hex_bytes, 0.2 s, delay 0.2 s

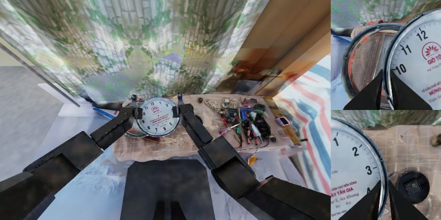R 94 601 336, -4 91 41, 99 -1 12, 17. L -176 603 326, 1 89 45, 100 1 -3, 17. Base. Camera 700, 1 86 51, 100 -1 0

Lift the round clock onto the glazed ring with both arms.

83C69A82381D8007FDFFF8046947EE80D80F7FEFFF800800800
